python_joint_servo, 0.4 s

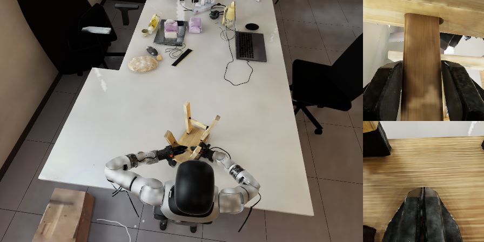R joints -28 -41 55 8 41 2 23, 306 -4 34, 41 83 -38, 90 -44 0, 0. L joints -41 73 -79 -14 40 -17 39, 247 34 148, 35 -94 1, 7 1 -100, 26. Camera -146 40 1057, 52 3 -86, 9 -100 3
right.servo_j([-0.494, -0.714, 0.955, 0.145, 0.724, 0.038, 0.398])
right.gripper.move(0.000)
left.servo_j([-0.711, 1.275, -1.375, -0.240, 0.695, -0.304, 0.680])
left.gripper.move(0.026)

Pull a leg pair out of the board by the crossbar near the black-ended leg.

right.servo_j([-0.477, -0.732, 0.973, 0.165, 0.723, 0.086, 0.378])
left.servo_j([-0.734, 1.275, -1.354, -0.258, 0.678, -0.291, 0.730])
left.gripper.move(0.000)
